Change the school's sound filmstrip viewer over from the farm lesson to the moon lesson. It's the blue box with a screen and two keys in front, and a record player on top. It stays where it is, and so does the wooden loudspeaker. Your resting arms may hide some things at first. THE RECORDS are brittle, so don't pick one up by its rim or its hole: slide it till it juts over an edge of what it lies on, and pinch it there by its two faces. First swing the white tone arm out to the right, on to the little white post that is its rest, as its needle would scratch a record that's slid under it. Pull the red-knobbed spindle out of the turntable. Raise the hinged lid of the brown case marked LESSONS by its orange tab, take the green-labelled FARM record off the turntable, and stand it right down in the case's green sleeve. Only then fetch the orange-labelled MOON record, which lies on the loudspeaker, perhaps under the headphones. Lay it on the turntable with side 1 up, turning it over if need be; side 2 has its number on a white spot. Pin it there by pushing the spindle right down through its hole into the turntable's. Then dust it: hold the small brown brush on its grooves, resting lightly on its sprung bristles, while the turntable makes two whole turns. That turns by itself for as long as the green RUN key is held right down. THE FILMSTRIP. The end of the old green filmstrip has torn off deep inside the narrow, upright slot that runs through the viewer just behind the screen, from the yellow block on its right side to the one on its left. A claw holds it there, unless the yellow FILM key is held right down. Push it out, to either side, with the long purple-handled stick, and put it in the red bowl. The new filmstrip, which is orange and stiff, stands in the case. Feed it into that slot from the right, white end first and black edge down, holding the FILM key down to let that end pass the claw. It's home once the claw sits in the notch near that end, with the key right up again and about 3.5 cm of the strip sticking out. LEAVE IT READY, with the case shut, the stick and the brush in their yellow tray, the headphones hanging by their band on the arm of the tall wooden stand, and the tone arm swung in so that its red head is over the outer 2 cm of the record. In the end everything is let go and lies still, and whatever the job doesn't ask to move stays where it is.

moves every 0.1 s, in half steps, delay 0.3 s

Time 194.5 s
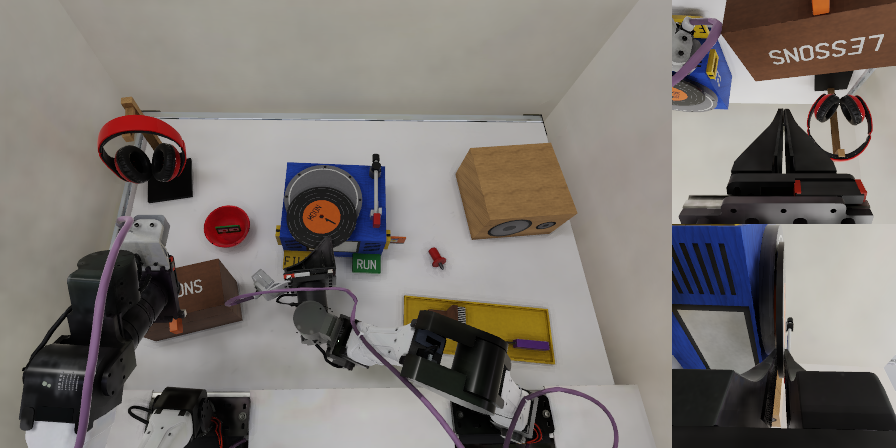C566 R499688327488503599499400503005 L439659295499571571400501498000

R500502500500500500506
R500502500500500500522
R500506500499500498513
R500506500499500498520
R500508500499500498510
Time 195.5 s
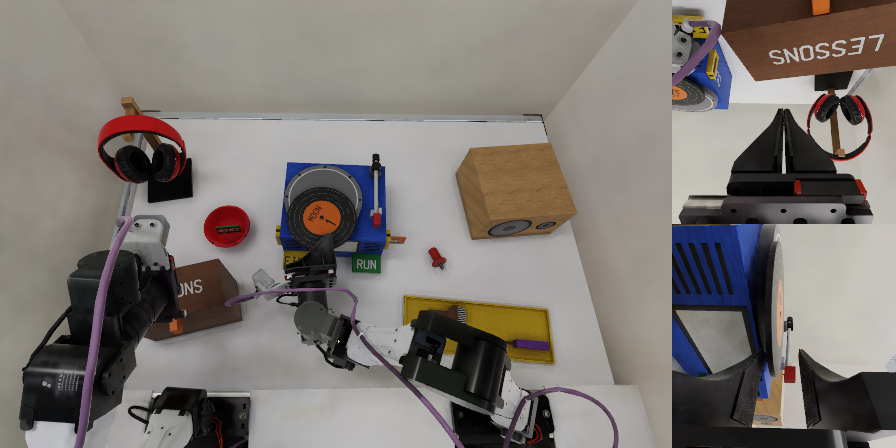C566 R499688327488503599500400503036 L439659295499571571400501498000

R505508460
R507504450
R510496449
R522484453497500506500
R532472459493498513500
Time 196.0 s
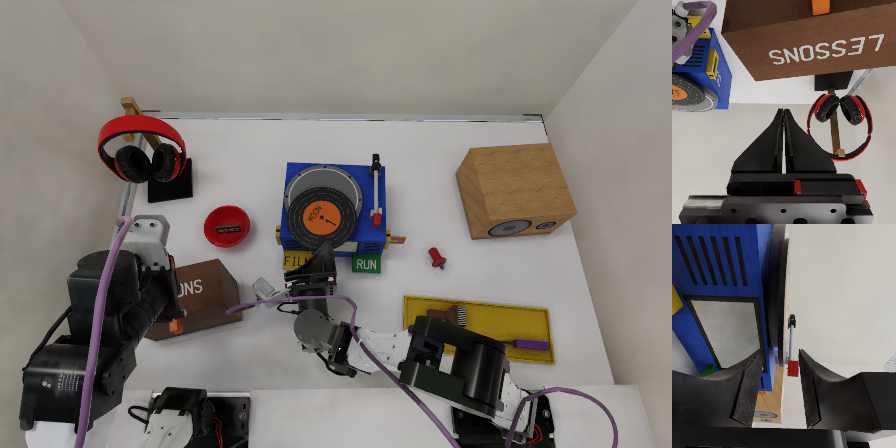C566 R499690322487504599497400504036 L439659295499571571400501498000

R551454472486494519500
R562444479478490526500
R569444492470486528500
R568454499464482529500
R566464525450486530500
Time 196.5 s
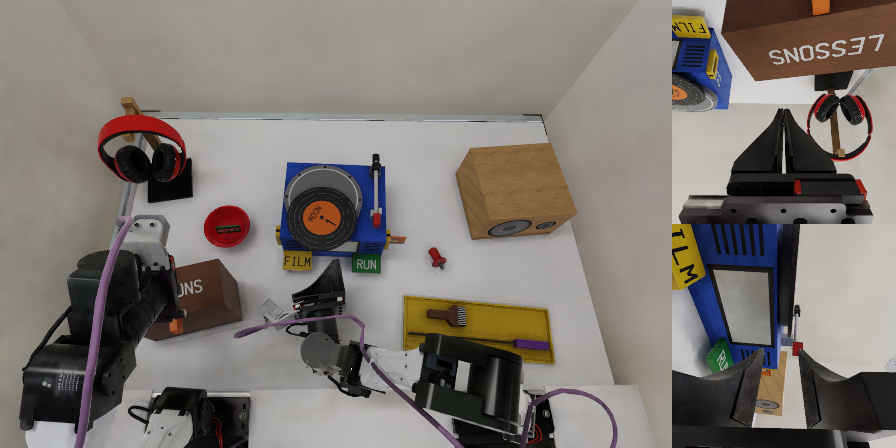C566 R505690313484507598498400507036 L439659295499571571400501498000

R571474545437492530500
R575490548421500530500
R574498539409506534500
R575520511400512535500
R584542486395518533500
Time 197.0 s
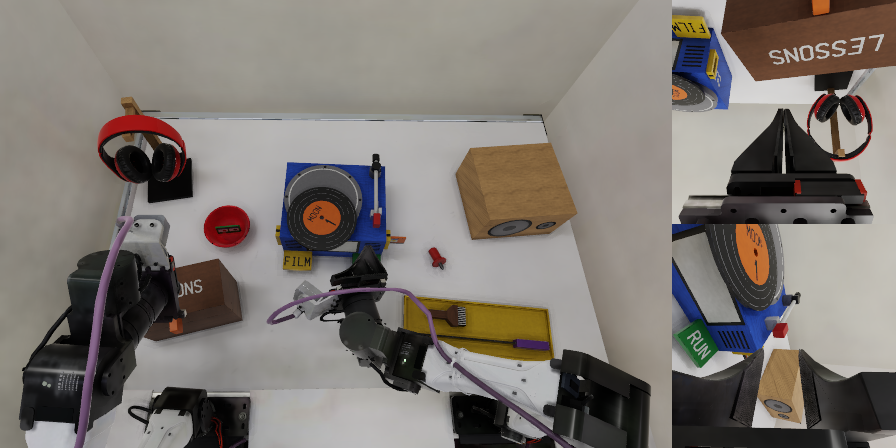C566 R519676317476523594520406527036 L439659295499571571400501498000

R585562460393526530500
R585564446393534530500
R582560454399546524500
R582562470403554519500
R586566486407564513500
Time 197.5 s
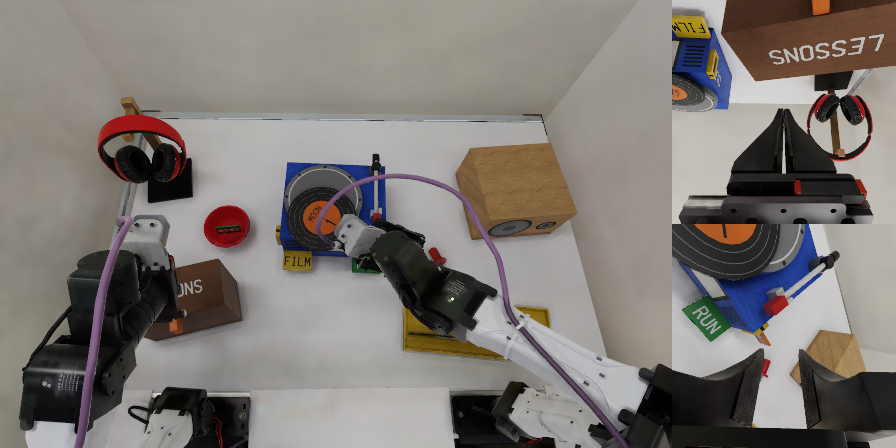C566 R533676324478561576545437563036 L439659295499571571400501498000

R593562494411570508500
R593548494415574508500
R594538491420576508500
R583532481424570508500
R574530473428564506500
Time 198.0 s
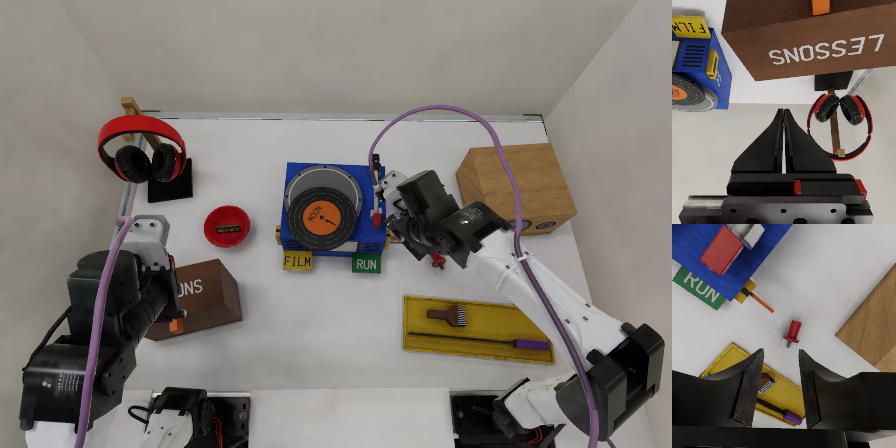C566 R549687329494590543574475562036 L439659295499571571400501498000

R549534464434544500500
R529534461438530496500
R513532461442516494500
R507530464446510493500
R507516464456508495500
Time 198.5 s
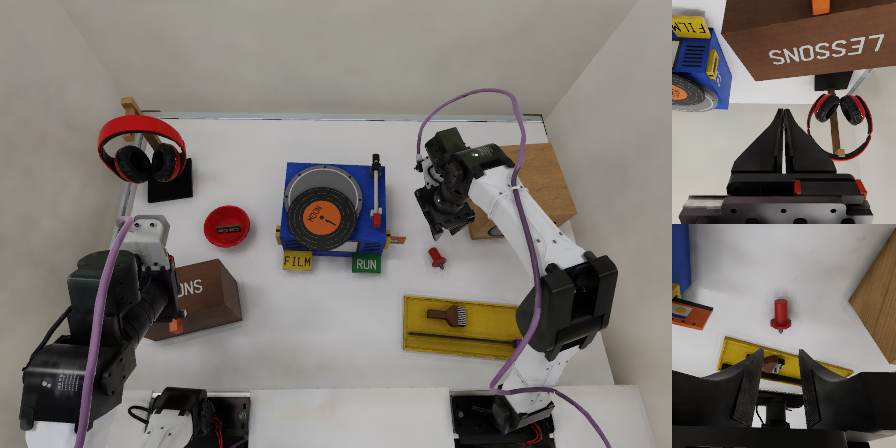C566 R564697334503600508594494534036 L439659295499571571400501498000

R511502462463508495500
R511484462474508498500
R510476469481508499500
R509474470485508502500
R510476472485508502500
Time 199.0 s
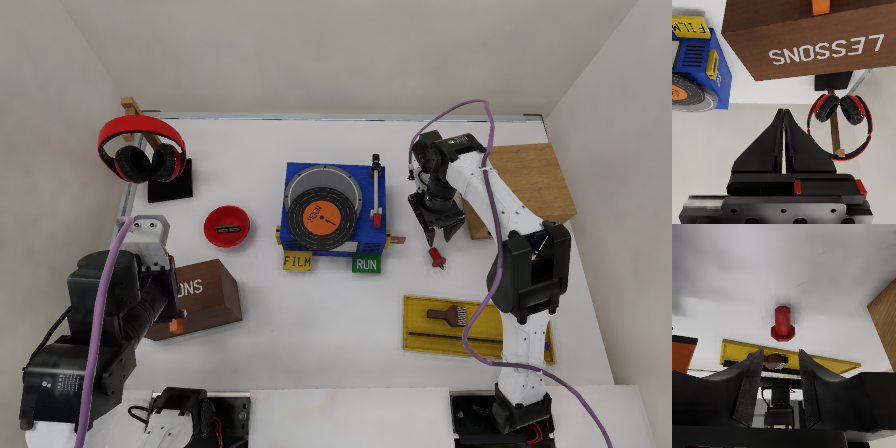C566 R563706334508599487594496533036 L439659295499571571400501498000

R508476473485508502500
R509476475485508502500
R507480476487506501500
R508488477488504500500
R506496478488502500500
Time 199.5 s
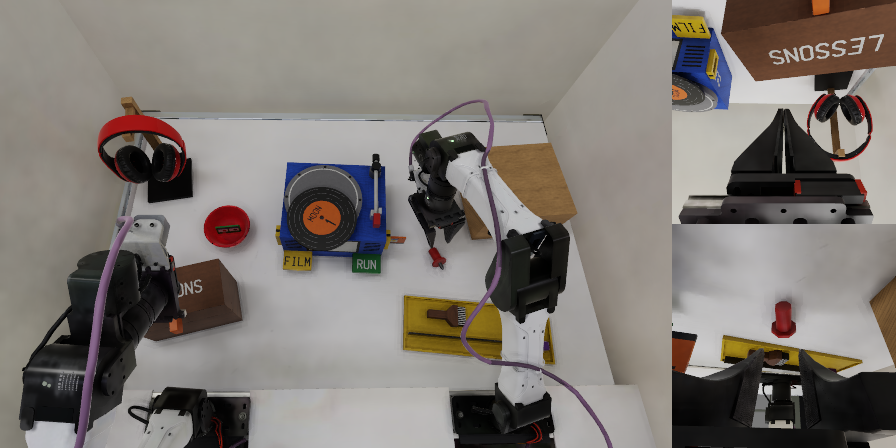C566 R564705333508599485595497532036 L439659295499571571400501498000

R503498485493500499500
R502500492
hold
hold
hold
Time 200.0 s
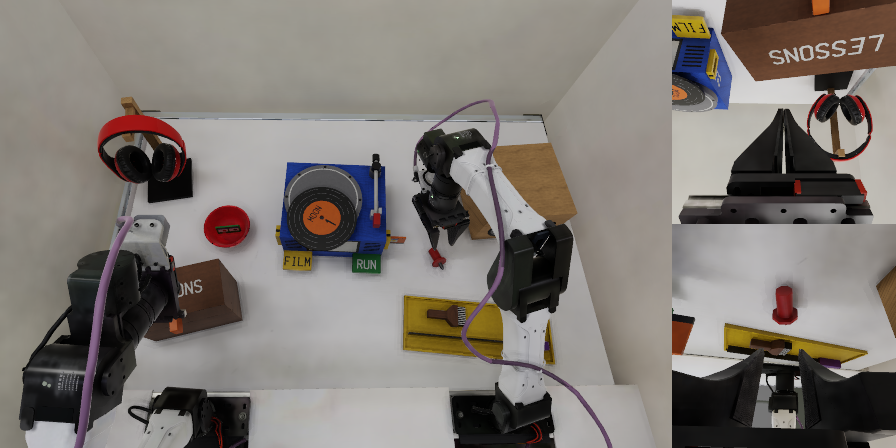C566 R564703330507598480596499530036 L439659295499571571400501498000

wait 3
R500510500
R502516499
R503532498
R503544501
R503552505
R501552511507500501500
R501536513508500502500
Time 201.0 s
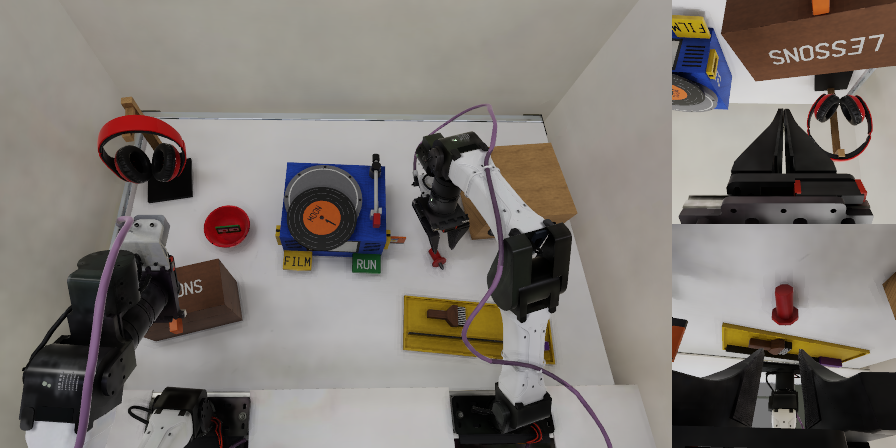C566 R565705329508597477596500530036 L439659295499571571400501498000

R500532516510500501500
R499532514508500502500
R500526512507500501500
R500526512
R500526512
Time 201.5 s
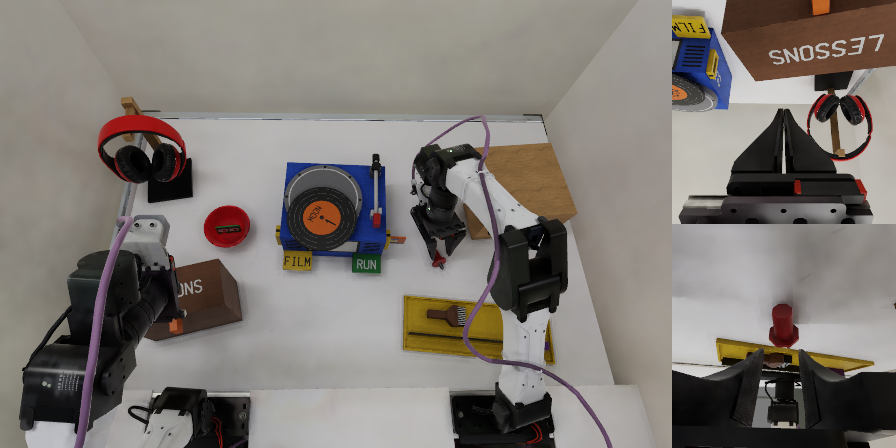C566 R565713328508597477596500529036 L439659295499571571400501498000

R500526509
R501528506
R501526506
R502524508
R500522509
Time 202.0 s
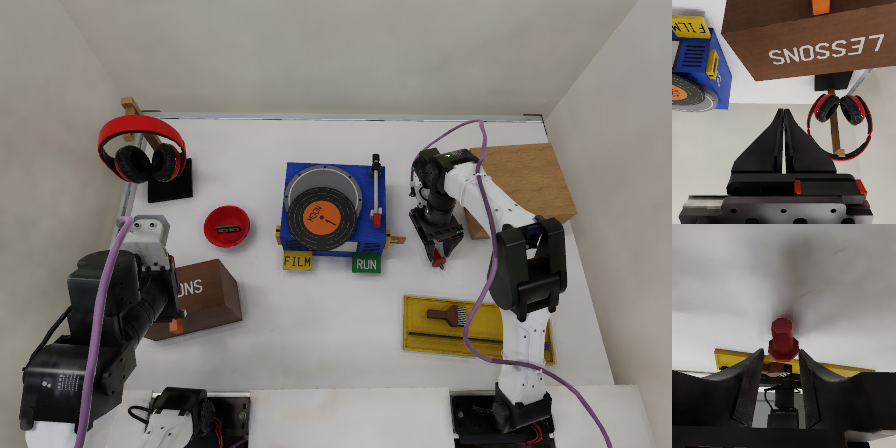C566 R565716328507597478596500529036 L439659295499571571400501498000

R502520508
R501516506
R503512505
R501510506
R502508503
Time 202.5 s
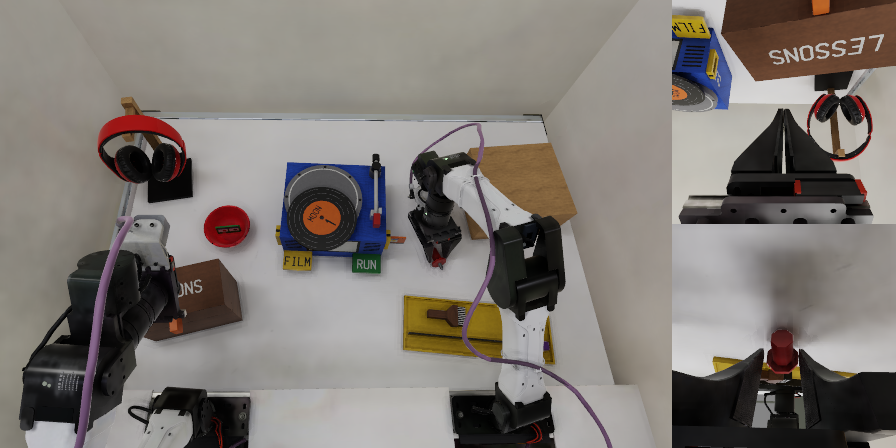C566 R565719328507597478596500529036 L439659295499571571400501498000

R502508503
R502506503
R500504504
R500502504
hold
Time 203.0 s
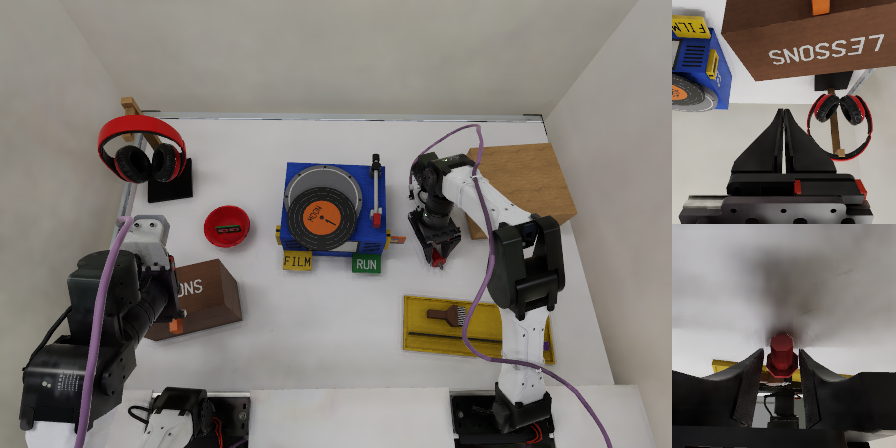C566 R565720329507597479596500529036 L439659295499571571400501498000

hold
R500498500500500500464
R500498500500500500464
R500498500500500500478
R500498500500500500482
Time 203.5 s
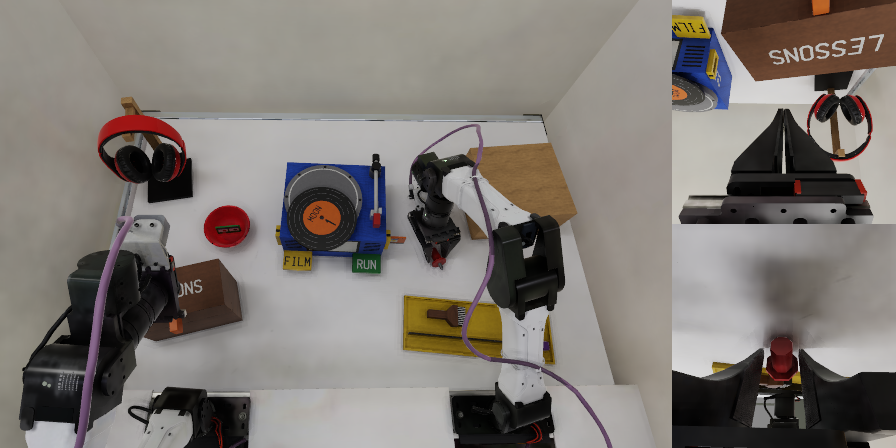C566 R565721329507598479596499529029 L439659295499571571400501498000

R500498500500498500482
R500498500500498500482
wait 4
R500492500
R500484500
R500464500
R501446497
R499424498505500502490
R501410497511500503490
R501396493524500507490
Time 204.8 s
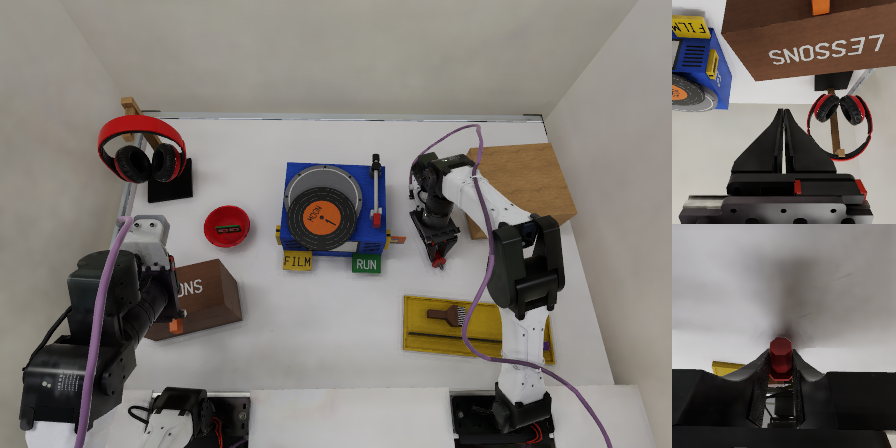C566 R565720329507597479596499529020 L439659295499571571400501498000

R497378495539500513490
R498374492550500516490
R497382495558500518490
R486396503564498517490
R476404511569496517490
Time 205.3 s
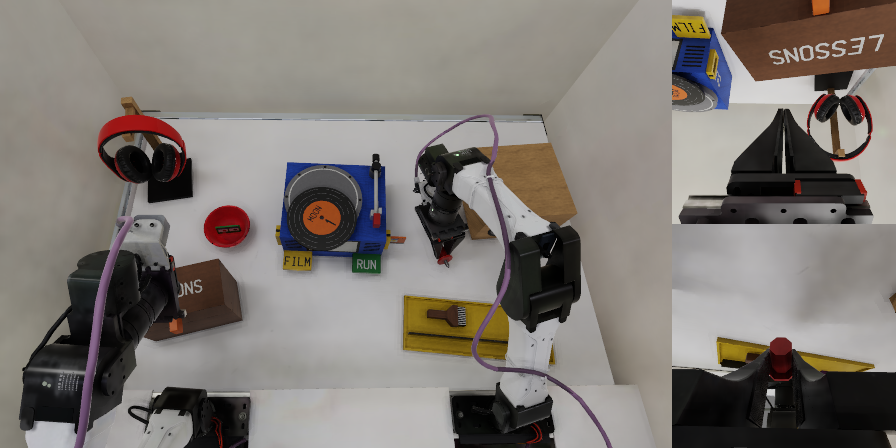C566 R566708327505599486596499529020 L439659295499571571400501498000

R449402528581492514490
R427398541594490512490
R397392550605490515490
R384388560609494519490
R373386564611502532490
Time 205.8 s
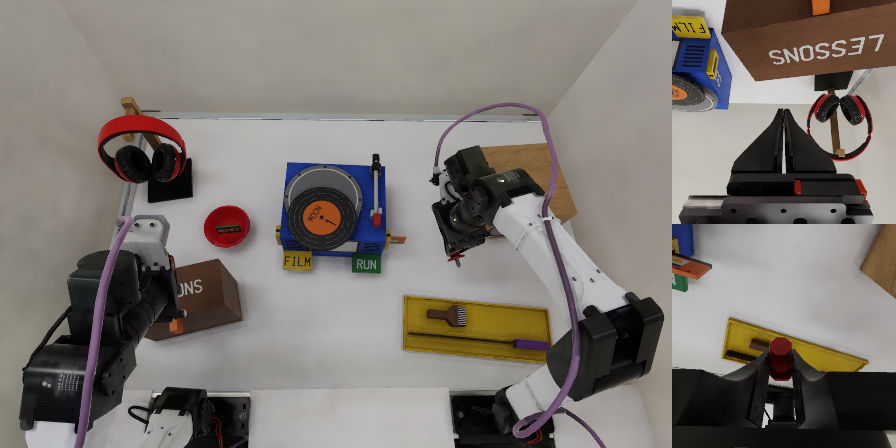C566 R565690323497598521595496531020 L439659295499571571400501498000

R364384564612508541490
R355388556607512553490
R349382549603516562490
R351382557595522559490
R358378565588528556490
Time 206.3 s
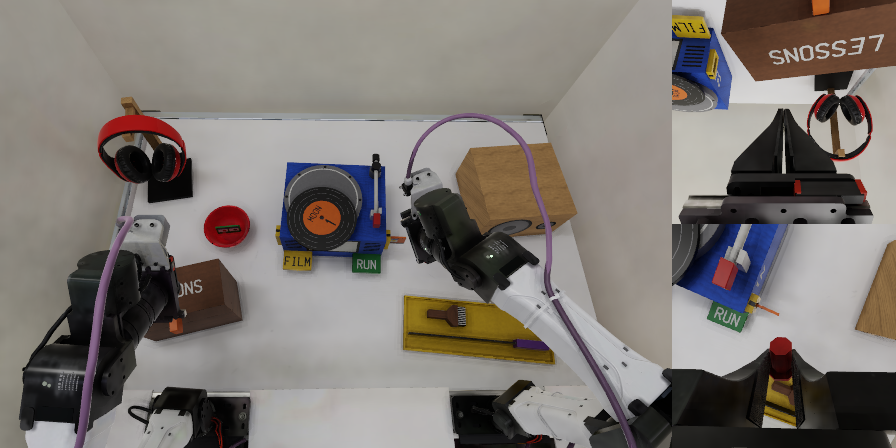C566 R543679325485573567592485537020 L439659295499571571400501498000

R368390571578536546490
R381410566567542538490
R391416551561544535490
R400410537557546537490
R424424524548540537490
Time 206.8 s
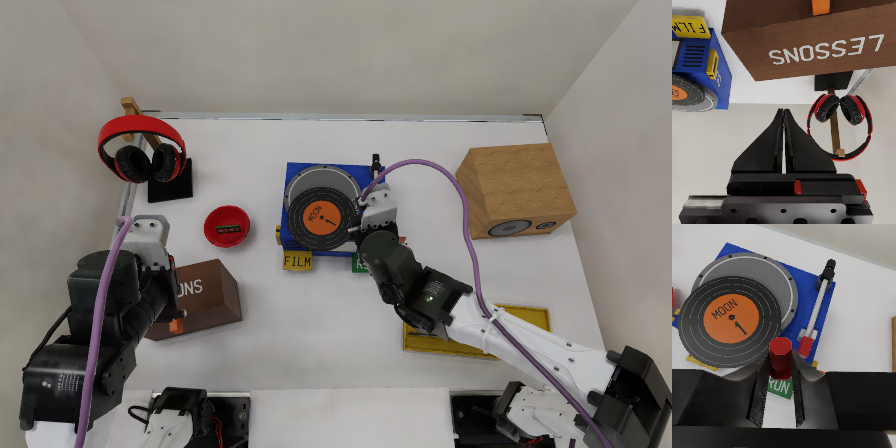C566 R516673332480535591595487526019 L439659295499571571400501498000

R445444517540536535490
R473466517530526529490
R487478518522518527490
R492482518518510524490
R493482516515506524490
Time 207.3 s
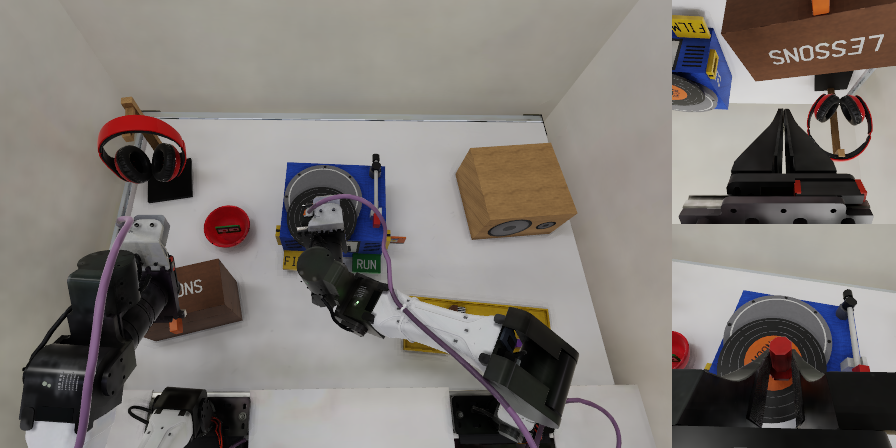C566 R499674337496513599599489506020 L439659295499571571400501498000

R493482513513504520490
R497486511510504515490
R500482509510504513490
R501480506507504512490
R501478506507504512490
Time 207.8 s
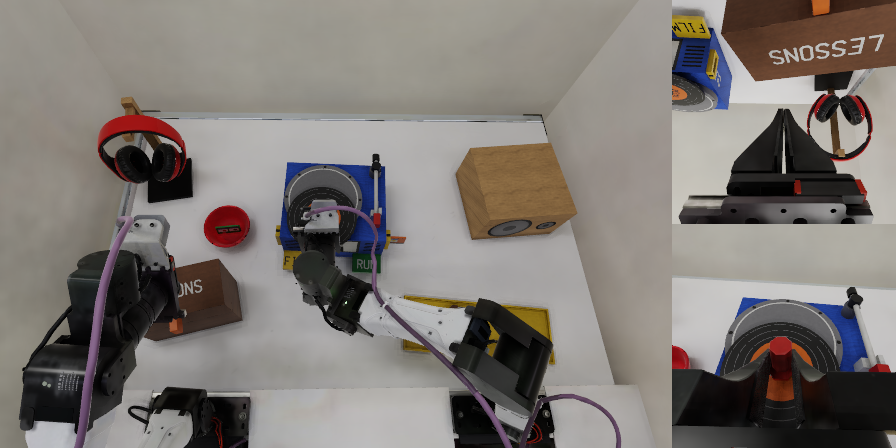C566 R497677340499507600600494501020 L439659295499571571400501498000

R502478503507504512490
R503478505507504512490
R502478503507504512490
R500480504506502510490
R500484504505502509490
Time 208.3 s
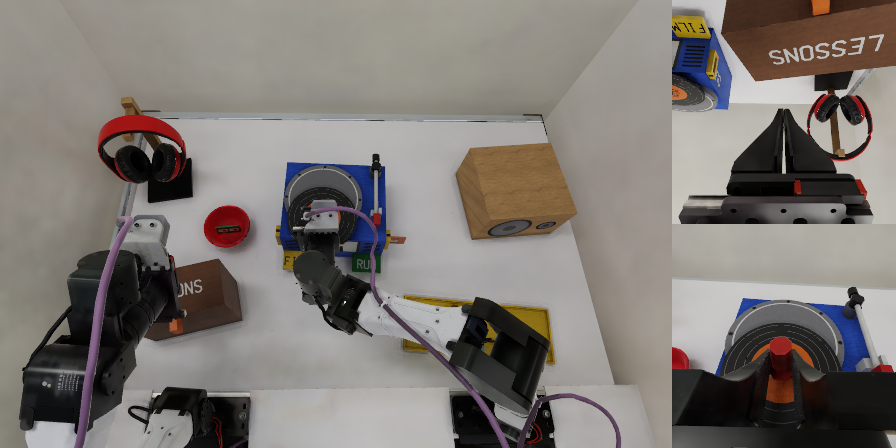C566 R497677340500506600600494501020 L439659295499571571400501498000

R499488503503500505490
R500492500
R500496500
R499496498
hold
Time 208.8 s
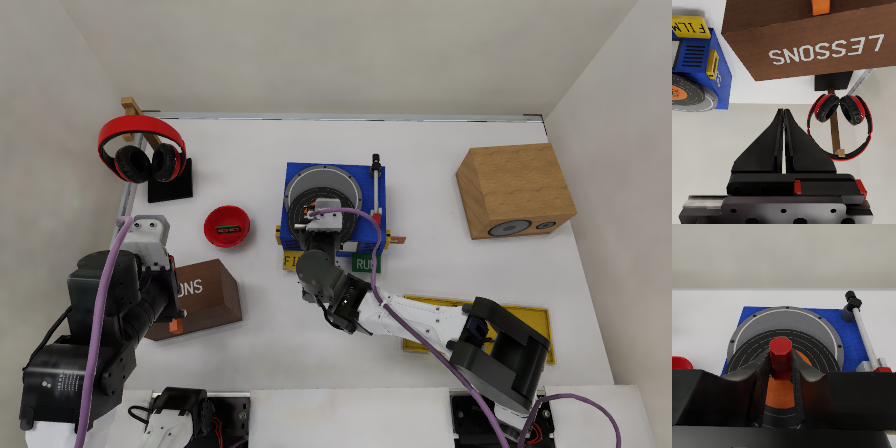C566 R498675341501504600600499499020 L439659295499571571400501498000

hold
R499500498
R499502498
R499506498
R499510498
R500516500
R500522500
R499528498
R499534498
R499536498
R499534498
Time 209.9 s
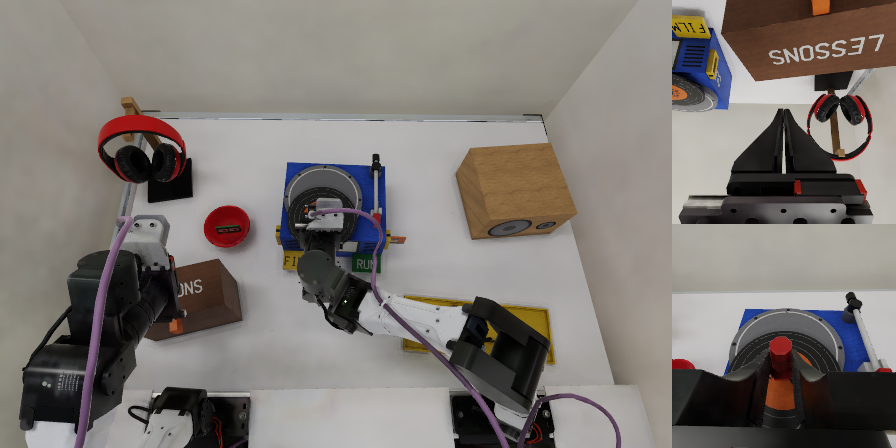C566 R497674341501503600600501499020 L439659295499571571400501498000

R500530500
R499526498
R499524498
R500524500
R500526500
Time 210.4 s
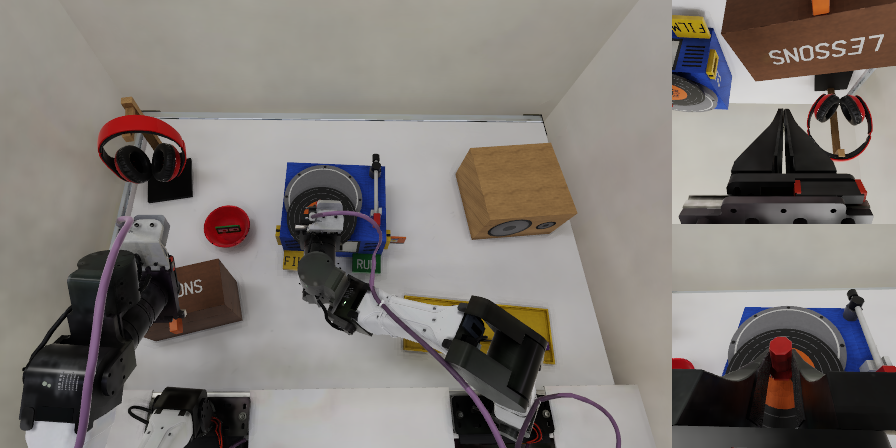C566 R497676341501503600600501499020 L439659295499571571400501498000

R500524500
R499516498
R500504500
hold
R499500503
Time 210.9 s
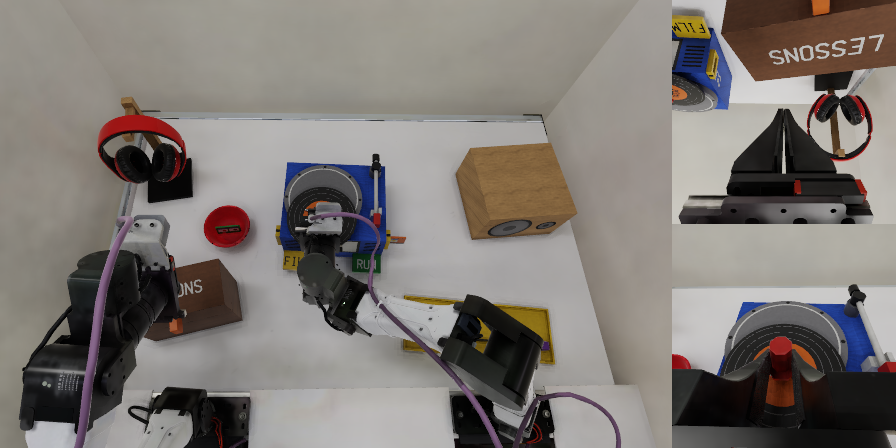C566 R498679341501504600600499499020 L439659295499571571400501498000

R499500507
R501500518
R502498529
R501498534
R498498538
R495498532
R493498529
